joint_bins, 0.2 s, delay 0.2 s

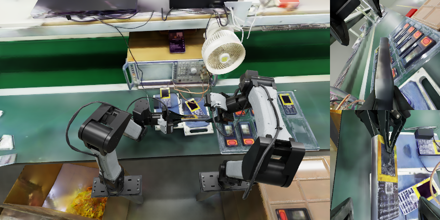R joints -12 77 66 -80 -44 -105, 229 -162 202, 14 68 -72, 99 -2 17, 66. L joints -27 104 28 69 63 53, 242 -64 143, -1 -100 -5, -68 4 -73, 13. Camera -129 16 842, 51 -1 -86, -4 -100 -2

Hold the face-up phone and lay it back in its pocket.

128 128 128 128 128 128 172 128 128 128 127 128 175 19
